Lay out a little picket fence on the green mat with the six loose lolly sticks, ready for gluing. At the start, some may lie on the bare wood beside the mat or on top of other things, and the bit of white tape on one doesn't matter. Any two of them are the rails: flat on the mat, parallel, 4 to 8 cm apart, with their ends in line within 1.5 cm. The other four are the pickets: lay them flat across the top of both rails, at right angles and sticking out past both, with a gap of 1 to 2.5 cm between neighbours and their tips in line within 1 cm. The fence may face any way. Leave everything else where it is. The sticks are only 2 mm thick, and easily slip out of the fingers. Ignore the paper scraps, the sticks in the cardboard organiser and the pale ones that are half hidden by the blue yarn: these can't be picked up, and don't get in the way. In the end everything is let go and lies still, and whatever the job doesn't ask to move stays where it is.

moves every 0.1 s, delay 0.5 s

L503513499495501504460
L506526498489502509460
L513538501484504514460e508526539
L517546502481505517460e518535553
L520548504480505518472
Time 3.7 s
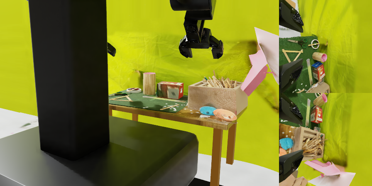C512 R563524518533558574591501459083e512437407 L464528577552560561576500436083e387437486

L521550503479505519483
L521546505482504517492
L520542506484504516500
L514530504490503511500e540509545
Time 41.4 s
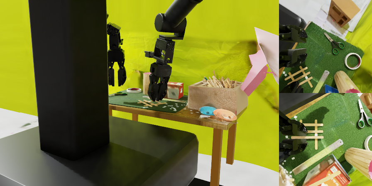C512 R519574552486598511588507546009e547448496 L472559563501599513600500497019e403445557

hold
R501497500500500500514
R501495500500500500511
R500487501500500500509
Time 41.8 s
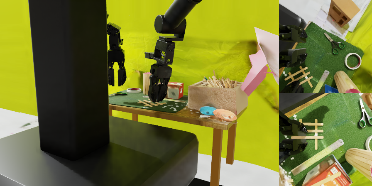C512 R519575552486598511588507547009e546448496 L472559563501599513600500497019e403445557

R500481503
R502466507501499501500
R504454509502498501500
R516455525504492500500
R523462536505486500500
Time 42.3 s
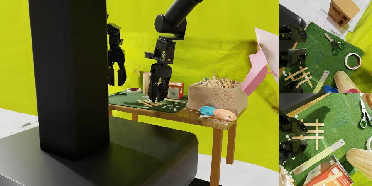C512 R519574551486599510588507547017e548447495 L472559563501599513600500497019e403445557

R535475543507483499500
R540486544507482500500
R541494539505483499500
R540496537505484499500
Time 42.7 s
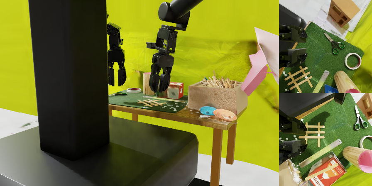C512 R521561552485598510587508549019e558444494 L472559563501599513600500497019e403445557

R525502525504490499500e493498508
R517507513502496499500e489505504
R502507503
R500502502
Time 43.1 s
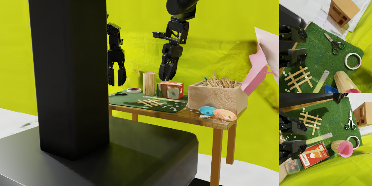C512 R533552568481597514572504569019e564435500 L472559563501599513600500497019e403445557

hold
hold
hold
hold
